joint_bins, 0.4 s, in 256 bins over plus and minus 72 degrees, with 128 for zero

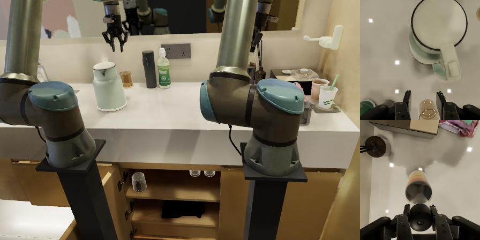R joints 74 -57 74 -103 -81 -115, 706 -329 244, -3 17 -98, -99 -17 0, 33. L joints 84 -58 71 -98 -91 -6, 690 363 264, -10 0 -99, -1 100 0, 40. Camera -611 -143 592, 86 13 -50, 12 -99 -6

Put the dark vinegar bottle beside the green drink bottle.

128 127 126 131 128 128 1 136 125 130 137 125 118 117
